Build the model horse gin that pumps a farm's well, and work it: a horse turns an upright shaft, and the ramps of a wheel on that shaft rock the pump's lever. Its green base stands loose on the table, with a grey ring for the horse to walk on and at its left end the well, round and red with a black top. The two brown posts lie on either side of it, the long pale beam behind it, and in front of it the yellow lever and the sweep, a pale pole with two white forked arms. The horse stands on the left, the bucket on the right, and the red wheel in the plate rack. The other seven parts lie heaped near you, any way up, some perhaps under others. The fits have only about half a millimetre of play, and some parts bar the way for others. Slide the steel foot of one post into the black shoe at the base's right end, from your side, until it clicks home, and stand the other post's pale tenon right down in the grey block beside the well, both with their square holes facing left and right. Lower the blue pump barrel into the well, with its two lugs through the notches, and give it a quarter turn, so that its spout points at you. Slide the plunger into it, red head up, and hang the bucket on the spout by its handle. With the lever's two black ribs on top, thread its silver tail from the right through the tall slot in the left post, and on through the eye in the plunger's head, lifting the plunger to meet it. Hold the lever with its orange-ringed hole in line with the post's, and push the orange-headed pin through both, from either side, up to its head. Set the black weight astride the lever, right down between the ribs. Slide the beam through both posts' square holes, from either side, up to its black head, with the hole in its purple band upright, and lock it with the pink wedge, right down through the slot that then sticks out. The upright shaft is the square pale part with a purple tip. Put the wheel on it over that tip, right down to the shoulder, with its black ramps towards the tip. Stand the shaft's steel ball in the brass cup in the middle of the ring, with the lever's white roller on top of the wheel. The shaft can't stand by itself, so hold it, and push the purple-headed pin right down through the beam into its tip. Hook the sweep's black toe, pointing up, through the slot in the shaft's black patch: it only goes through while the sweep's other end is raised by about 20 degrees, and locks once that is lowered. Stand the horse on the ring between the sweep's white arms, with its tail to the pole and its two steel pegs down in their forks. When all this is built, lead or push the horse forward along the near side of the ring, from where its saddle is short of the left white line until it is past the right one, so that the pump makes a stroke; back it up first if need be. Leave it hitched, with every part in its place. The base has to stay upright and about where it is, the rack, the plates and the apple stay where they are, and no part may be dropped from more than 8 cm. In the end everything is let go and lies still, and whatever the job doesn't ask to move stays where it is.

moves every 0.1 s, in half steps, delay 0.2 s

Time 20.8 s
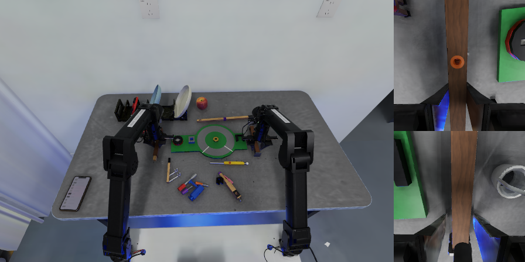C551 R577708388503599489600497499035 L454702388501600498600499496020

R500474500502498501480 L537478522537498499490
R498448499504500501481 L541476528543498499490
R493448502518500502481 L539474532547496500490
R486466503531498503481 L539474532549496501490
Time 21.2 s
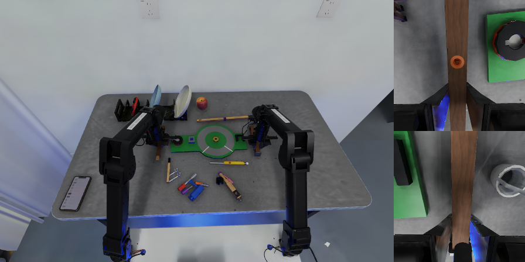C551 R577704388503599490600497499020 L459699388501599515600499496020

R481486510540498502490 L539472534549496501490
R480492520546498502490 L539470534549496501490
R483492523548500503490 L539468534549496499490
R484488526549500501490 L539466534549496499490
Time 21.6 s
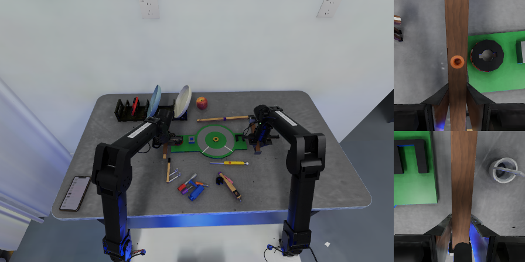C551 R574700387502599511600498501020 L467695392500591542600501497020

R481486527549498501490 L539464534549496499490
R481484527549498501490 L539462534549494499490
R481482527550498504490 L539460532550494497490
R483480528550500504490 L539458532552494498490
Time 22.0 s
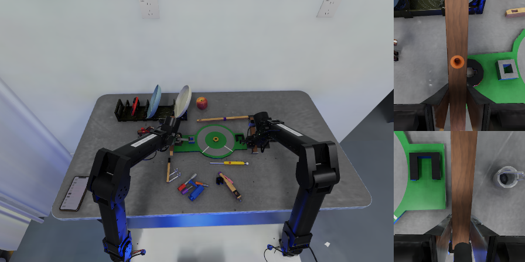C551 R571699388501593537600499502020 L474691395500576565600502499020

R481478527550500504490 L540458530552496498490
R481476527552500502490 L538456529552496498490
R481474527552500502490 L537456527549496499490
R481470527552500502490 L538458525549494499490
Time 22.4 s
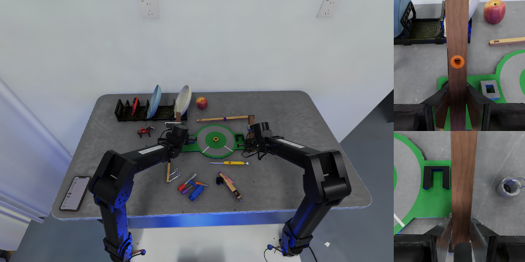C551 R568699389499580560600499502020 L482686399499554584600501501020

R482468525552498504490 L538456523549494499490
R483468523554498505490 L537458522549496499490
R483466523554498503490 L535458520549496499490
R481464523554498503490 L536458518549496499490
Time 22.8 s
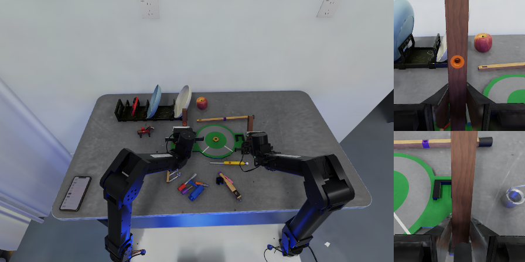C551 R565698391497560580600500503020 L490681403498528596600500502020

R482464521552498502490 L527488512539496499490
R483464517551500502490 L516510508527496497490
R489466513538500501490 L505514504515496499490
R489468513538500501490 L501498503510498497490
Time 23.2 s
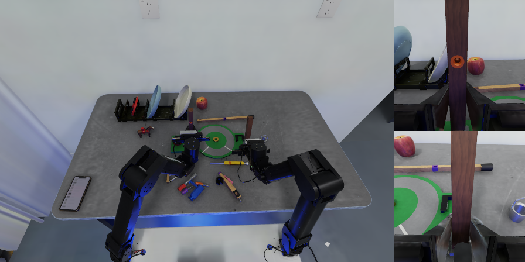C551 R562696393496536593600500504020 L495681405496507600600500504020

R487474512544500503490 L501488503507500498490
R490488511533498502490 L502492501
R495488513523500502490 L502494501
R498492512515500501490 L500496500
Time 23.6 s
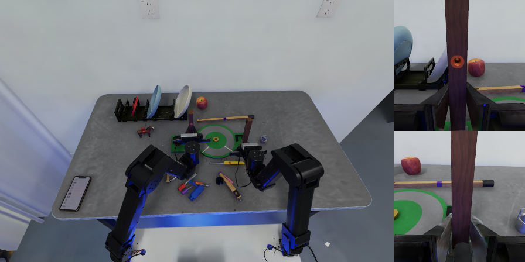C551 R559696395495518598600500505020 L495681406496504600600500504020

R498500510511500500490 L500496500
R499500508509500499490
R501500509508500501490
R501500509508500501490
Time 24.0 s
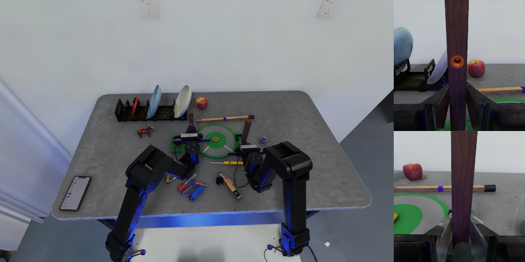C551 R559697397495513599600500505020 L495680406496503600600499504020

R502502507506500500490
hold
hold
hold
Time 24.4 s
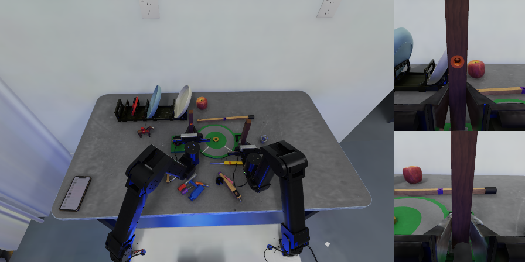C551 R558697399495510599600501505020 L495680406496502600600499504020

hold
hold
hold
hold
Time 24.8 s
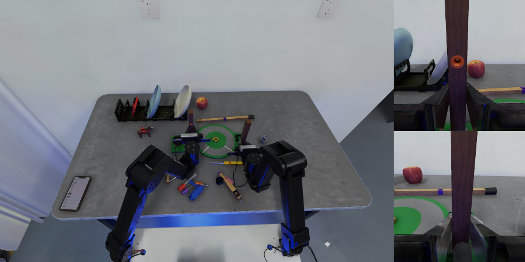C551 R558697399495509599600500505020 L495680406496502600600499504020

L501504498
L501506496
L501506498
L501504498
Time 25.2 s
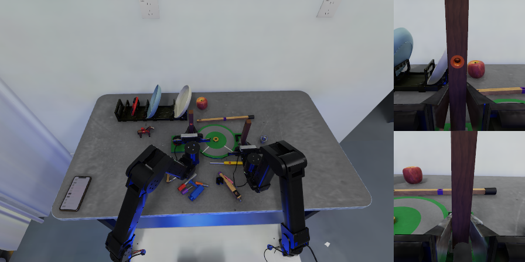C551 R559697399495509599600500505020 L496681405496502600600499504020

hold
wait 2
L501506498
L499510497
L499512497
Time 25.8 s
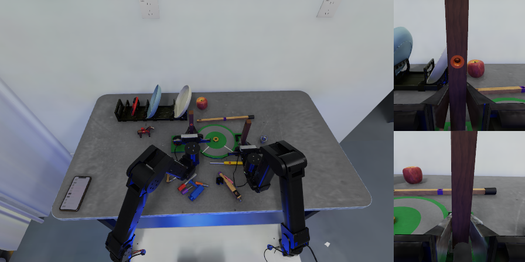C551 R559697399495509599600500505020 L496681405496502600600499504020

L498510499
L500508500
L499508502
L500506500
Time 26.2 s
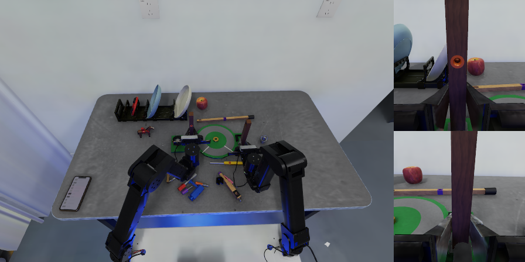C551 R559697399495509599600500505020 L496683405496502600600499504020

hold
hold
hold
L500508500
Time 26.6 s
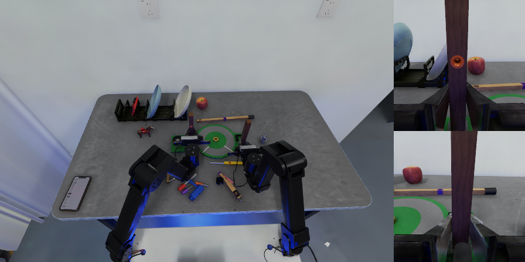C551 R559697399495509599600500505020 L495684405496502600600499504020

L500514500
L500516500
L500514500
L500516500
L500516500
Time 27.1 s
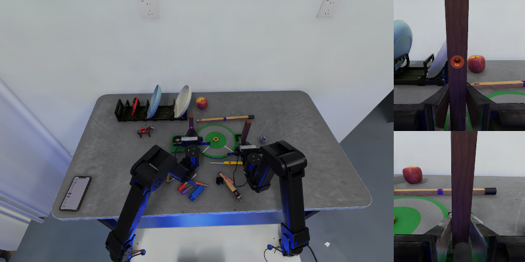C551 R559697399495509599600500505020 L495686405496502600600499504020

L500512500
L500506500
hold
hold
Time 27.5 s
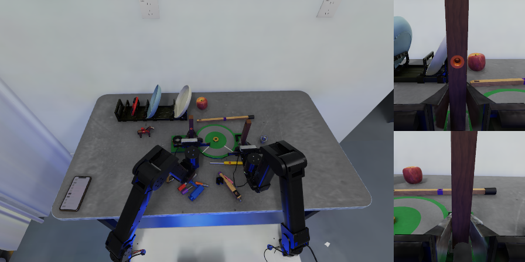C551 R559697399495509599600500505020 L495688405496502600600499504020

R499502502
R500504506502502501490
R500504504
R499504502
R500504500
R500504500
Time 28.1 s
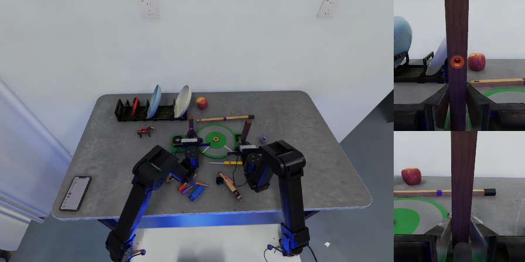C551 R559697399496508600600500504020 L495688405496502600600499504020

R498504499
R498506499
R500504500
R498504499
R498504499
hold
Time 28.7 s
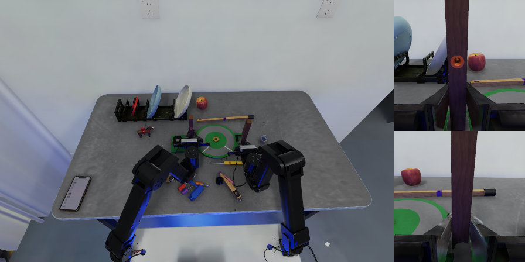C551 R559697400496507600600500504020 L495688405496502600600499504020

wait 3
R499504502
R499506504
R499506504
R499506502
R500506500
R501506498
R501506498
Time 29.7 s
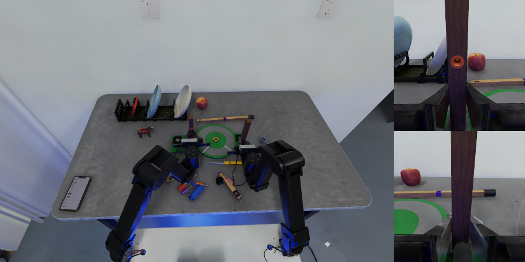C551 R559697400496507600600500504020 L495688405496502600600499504020

R500506500
R500506500
R500506500
R500504500
R501504498
R501504498
R500504500
hold
R501506498
R501508498
R498506499
R498506499
R500506500
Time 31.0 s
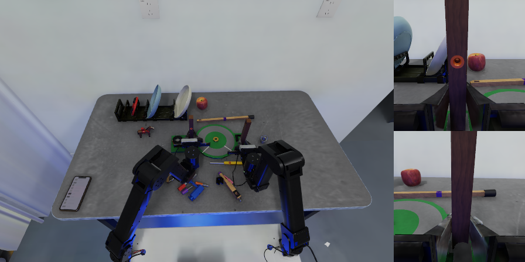C551 R559697400496507600600500504020 L495688405496502600600499504020

R501506498
R501506498
R498506499
R498506499
R500506500
R501506498
R501506498
R498506499
R498506499
R501506498
R499506497496498499490
R499508497
R499510497
R499508497
R499508497
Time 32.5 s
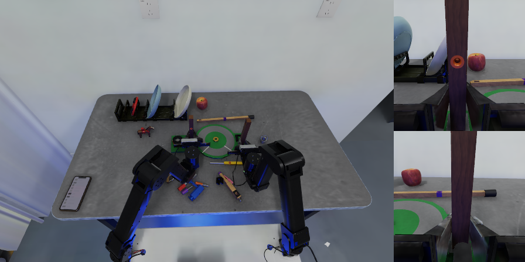C551 R559697400495507600600500505020 L495688405496502600600499504020

R499508497
R499508497
R499508497
R499508497
R499508497
R499508497
R499508497
R499508497
R499508497
R499508497
R499508504
R499506508
R498508510
R500510511
R499510508
R499508502
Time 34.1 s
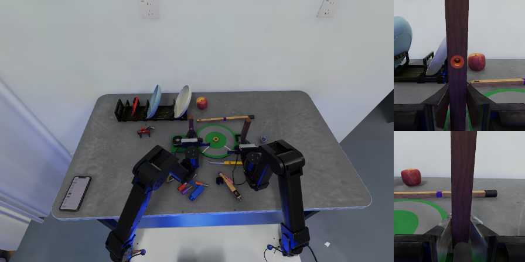C551 R559697402496507600600500504020 L495688405496502600600499504020

R500508500
R500508500
R500508500
R500508500
R500508500
R498508499
R498508499
R500508500
R500508500
R499508497
R499508497
R500506506
R499504515
R498506518
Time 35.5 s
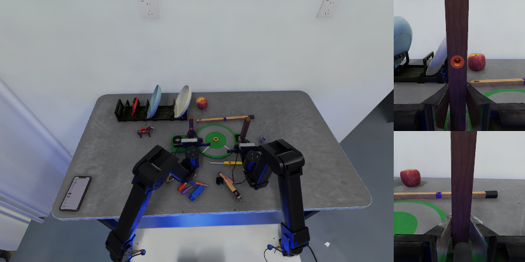C551 R559697403495507600600500505020 L495688405496502600600499504020

R498506518
R498506516
R498506516500498500490
R498506512
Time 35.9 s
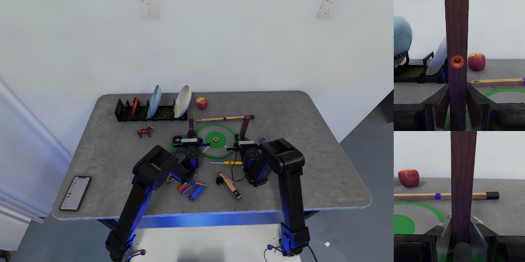C551 R558697406496507600600500504020 L495688405496502600600499504020

R498506512
R499508515
R498508512
R499508508
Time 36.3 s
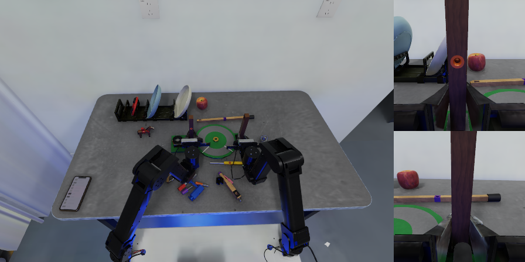C551 R558697409495506600600500505020 L495688405496502600600499504020

R500508506
R500508506
R498508506
R498508506
R500508506
R500508506
R498508506
R498508506
R500508506
R500508506
R498508506
R498508506
R500508506498500499514 L500500500500500500514
R500508506498500499512 L502500501500500500512
R500502506500500500509 L502498501500500500510
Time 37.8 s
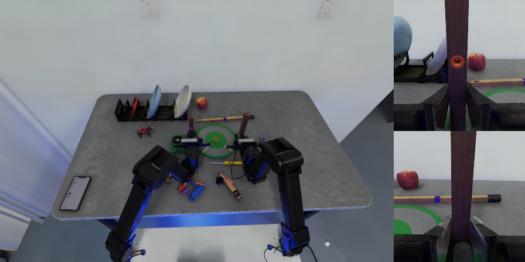C551 R558698409495507600600500505021 L495688405496502600600499504021

R500500500500500500500 L500500500500500500500
R500500500 L500500500
hold
hold
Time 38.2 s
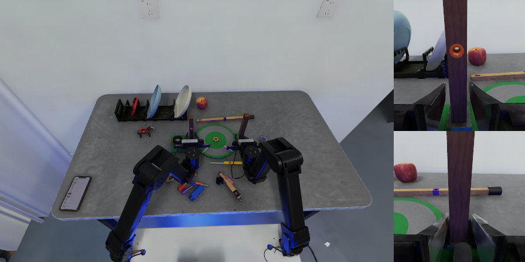C551 R559701409495511599600500505031 L495691405496505600600502504031

L500496500
L500496500
R500498500500500500505 L500496500501500498512
R500498500500500500505 L500496500501500498512
L500496500500500500507
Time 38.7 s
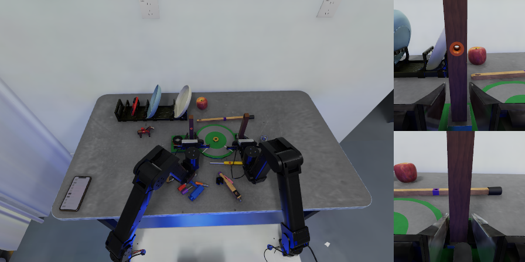C551 R558701409495511599600500505032 L495691405496505600600502504036

hold
R504498501
R504498501
R503484491 L503490475
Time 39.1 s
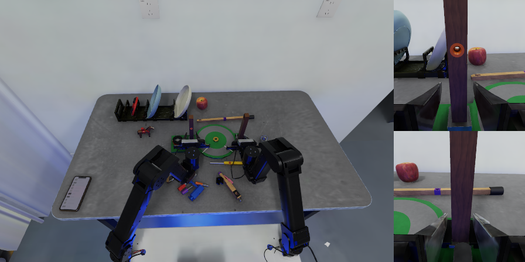C551 R558701409494511599600501506035 L495691405496505600600502504043

R505470481 L504480450
R510462461503502499500 L508478437488504504500
R515452448504502500500 L506482436478508507500
R535450451501502496500 L504494448471508510500
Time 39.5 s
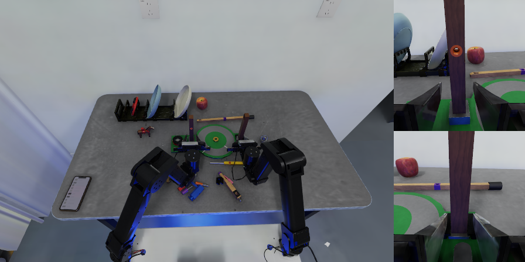C551 R559703404494519598600500506035 L496688397497508600600503502043

R552448464496502494500 L507510458466510511500
R545444482501502496500 L505514470473508509500
R547448489499502497500 L505514468471510510500
R555452489492500497500 L508510462468512512500
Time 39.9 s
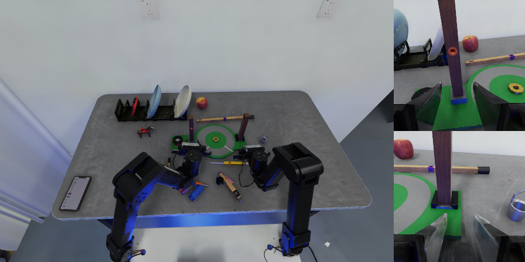C551 R568703393497532595600496505035 L497687389502525597600509496043

R546450498498500499500 L507506469476508508500
R545452500494500500500 L510508467473510509500
R555450501489500500500 L508508460466512511500
R563444513484500503500 L511502453462514511500
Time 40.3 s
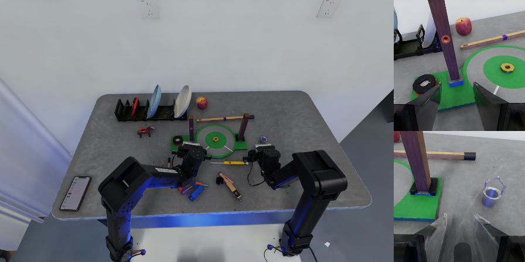C551 R577703387497548588600496506035 L498688382505542591598514488043

R559448520482500504500 L510506450461514513500
R536468545492498504500 L509508448460514515500
R520488567501498503500 L507506447461512513500
R506480560513498500500 L507504447461512513500
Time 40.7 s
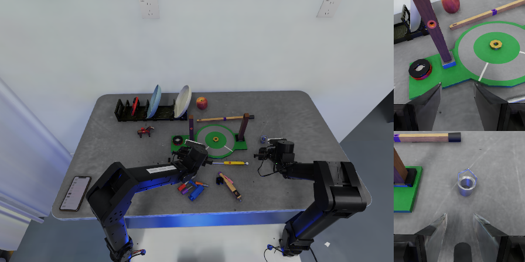C551 R589702387497565576600501504035 L500688374508563577595518476043

R504456546520500497500 L506504449461512513500
R503446539525500496500 L506502449461514513500
R503446539525500496500 L507502447459514513500
R503446537525500496500 L506504444458514514500
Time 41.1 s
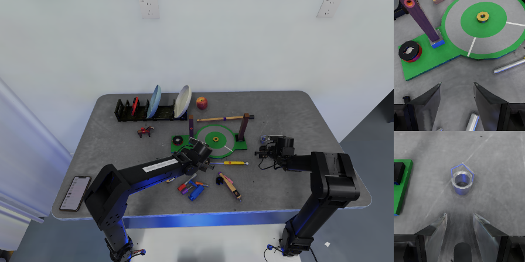C551 R589706390495569572600502505035 L501688365508580559592518464043

R503446537525500496500 L506504444460514515500
R503454533520500497500 L504504444460514515500
R502468524516500497500 L503502446461514513500
R502482511510500497500 L503500446461514513500
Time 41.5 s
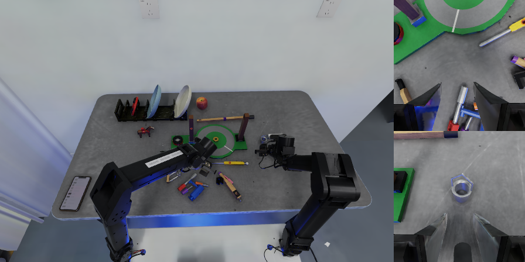C551 R589702393495564576600502505035 L503689355504593537587515453043

R502490507 L504498444461514513500
R501496503 L504498444460514515500
L502498443460516515500
L500500442458516514500
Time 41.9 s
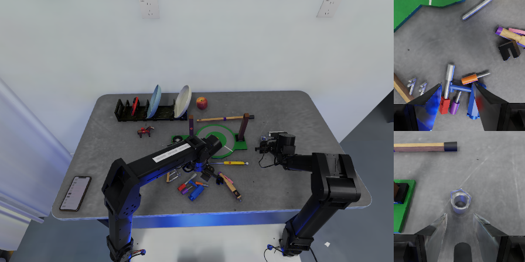C551 R589700394496561579600500505035 L504689346499599513582509443043

L499500444461514513500
L497500461473510509500
L496508475485506505500
L497516486492504504500
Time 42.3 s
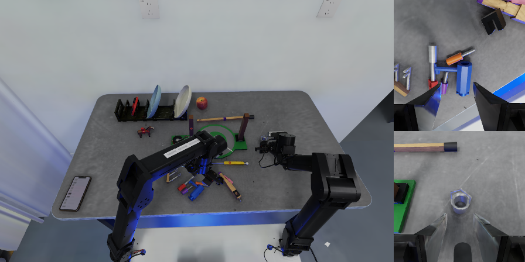C551 R589700394496561579600500505035 L505689337492599492577501436043

L498520489493504502500
L500520489495504502500
L501516492
L499516491496502500500
